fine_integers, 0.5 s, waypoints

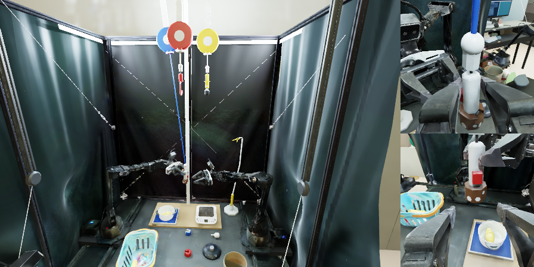R 169 -55 353, -27 96 -2, 96 27 0, 55. L 158 1 406, -49 -87 -3, -87 49 6, 21. Camera -999 -168 1026, 96 6 -28, 6 -100 1
16879,-5547,35263,-10178,-13417,-9975,5513,15820,85,40631,8779,-14069,7625,2129

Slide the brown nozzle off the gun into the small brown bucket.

16826,-4496,35114,-9929,-13254,-9955,5626,15823,82,40660,8777,-14067,7630,0
